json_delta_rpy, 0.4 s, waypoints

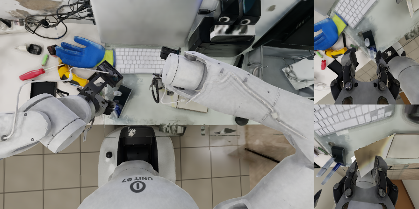R 397 -99 103, 2 7 -100, -19 -98 -7, 45. L 350 101 171, 30 -27 -91, -67 -75 0, 53. Camera 298 2 733, 4 -12 -99, -1 -99 12

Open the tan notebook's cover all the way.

{"right": {"position": {"x": 4.6, "y": 33.5, "z": -39.3}, "rotation": {"roll": 0.0, "pitch": 0.5, "yaw": 0.2}}, "left": {"position": {"x": 3.3, "y": -6.2, "z": -13.0}, "rotation": {"roll": 0.6, "pitch": 0.8, "yaw": 3.4}}}
